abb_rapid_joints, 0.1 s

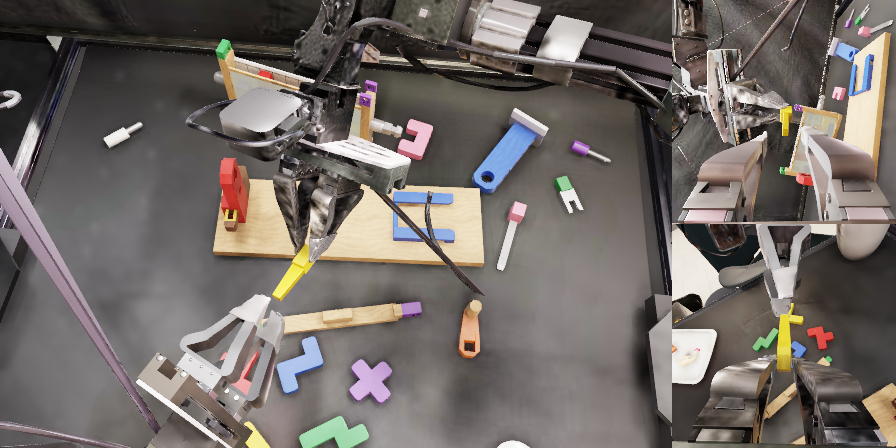R joints -22 29 -20 43 92 -84, 39 11 200, -71 13 -69, 40 88 -25, 12. L joints -34 26 18 82 92 -59, -29 40 197, 90 -44 -5, -15 -19 -97, 27. Camera -168 -42 699, 42 5 -90, 11 -99 -1
T_ROB_R: MoveAbsJ [-22.2,29.2,-20.3,43.4,92.2,-83.7], vmax, fine, tool0;
T_ROB_R: g_MoveTo 11.9;
T_ROB_L: MoveAbsJ [-34.5,25.7,18.4,81.7,91.6,-58.8], vmax, fine, tool0;
T_ROB_L: g_MoveTo 27.1;

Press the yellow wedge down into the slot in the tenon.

T_ROB_R: g_MoveTo 0.0;
T_ROB_L: MoveAbsJ [-33.2,24.6,19.4,81.8,89.3,-57.6], vmax, fine, tool0;
T_ROB_L: g_MoveTo 27.9;
